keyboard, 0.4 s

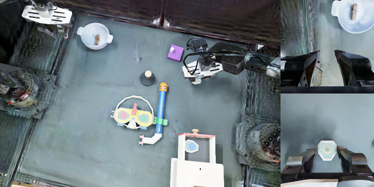R 236 693 254, 2 100 -3, -98 1 -20, 41. L -289 579 382, 0 100 1, 99 0 -14, 30. Camera 727, 1 96 27, 100 -1 0

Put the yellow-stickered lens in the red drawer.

R> a7 r56 s60 q39 x41
